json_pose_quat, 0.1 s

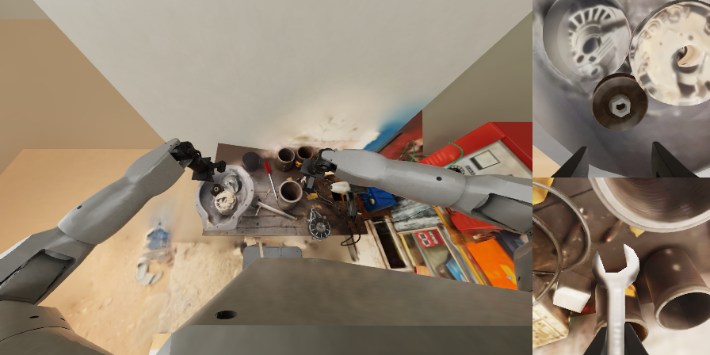R 493 -140 267, 25 3 -97, 30 95 10, 10. L 463 315 279, 0 -17 -99, -100 0 0, 35. Base. Camera 159 61 908, 44 0 -90, 0 -100 0
{"right": {"position": [0.493, -0.140, 0.267], "rotation": [0.122, 0.159, 0.979, 0.034], "gripper": 0.010}, "left": {"position": [0.463, 0.315, 0.279], "rotation": [0.060, 0.705, -0.704, 0.060], "gripper": 0.035}, "base": [0.000, 0.000, 0.000]}

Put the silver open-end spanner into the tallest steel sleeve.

{"right": {"position": [0.477, -0.114, 0.273], "rotation": [0.166, 0.142, 0.975, 0.034], "gripper": 0.000}, "left": {"position": [0.463, 0.315, 0.280], "gripper": 0.034}}
